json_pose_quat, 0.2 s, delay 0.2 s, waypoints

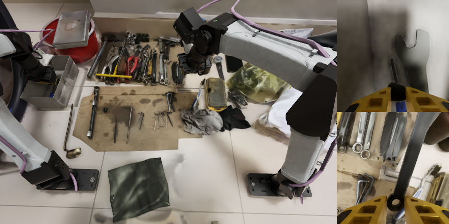R 389 -59 159, 40 12 -91, 30 -95 1, 17. L 400 557 55, 15 19 -97, 3 -98 -19, 13. Camera -32 2 617, 46 2 -89, 3 -100 -1
{"right": {"position": [0.389, -0.059, 0.159], "rotation": [0.029, -0.965, -0.148, -0.213], "gripper": 0.017}, "left": {"position": [0.400, 0.557, 0.055], "rotation": [0.094, -0.993, -0.010, -0.076], "gripper": 0.013}}

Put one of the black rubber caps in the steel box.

{"right": {"position": [0.390, -0.059, 0.158], "rotation": [0.028, -0.966, -0.150, -0.209], "gripper": 0.000}, "left": {"position": [0.395, 0.559, 0.036], "rotation": [0.098, -0.993, -0.008, -0.060], "gripper": 0.012}}
